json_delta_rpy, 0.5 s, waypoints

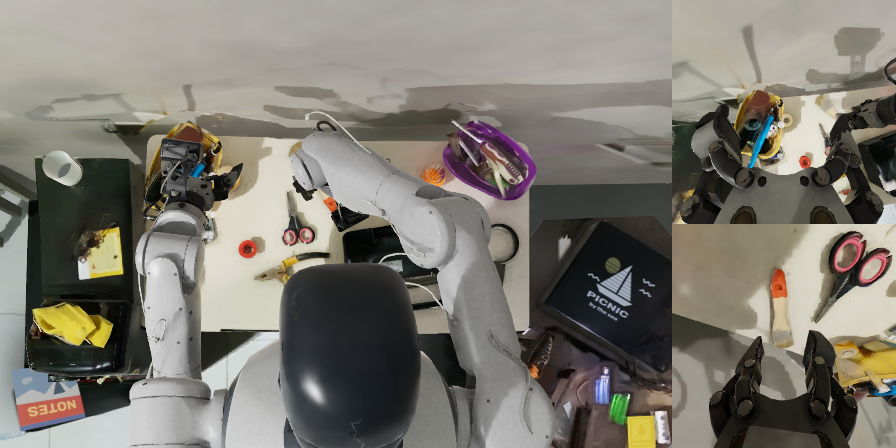R 454 38 75, 7 5 -100, -48 88 1, 57. L 457 242 247, 81 -13 -57, -14 -99 2, 121. Camera 81 5 1758, 17 0 -99, -1 -100 0

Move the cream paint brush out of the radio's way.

{"right": {"position": {"x": 2.3, "y": -3.2, "z": -2.2}, "rotation": {"roll": -0.3, "pitch": -0.1, "yaw": 0.2}, "grip": 0.46}}
